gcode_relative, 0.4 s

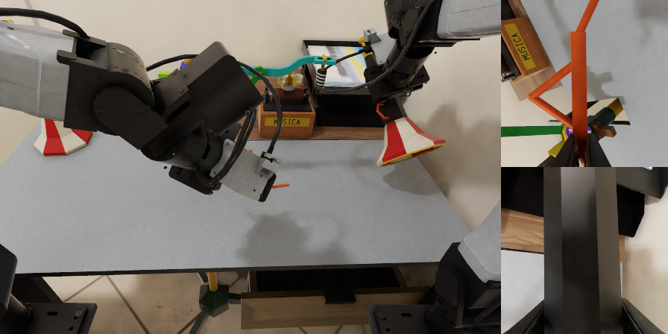R 429 -318 159, 60 -20 -77, 11 -94 33, 44. L 202 17 158, 65 -26 -71, -60 39 -69, 8. Camera -166 -14 465, 75 -2 -66, -1 -100 3

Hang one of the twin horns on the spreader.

T1 G91 G1 X-11.5 Y7.9 Z-5.1 A4.4 B8.7 C5.8 S38.8
T2 G91 G1 X2.8 Y-48.5 Z2.2 A-4.3 B-8.8 C-2.7 S0.0
